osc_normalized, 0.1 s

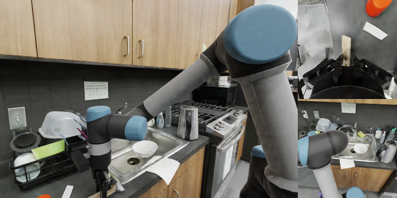R 356 464 167, 0 0 -100, 100 9 0, 28. Camera -104 608 579, 79 -60 -17, -60 -80 2

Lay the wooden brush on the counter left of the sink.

[0.001, 0.001, -0.004, 0.000, 0.000, 0.000, 0.99]
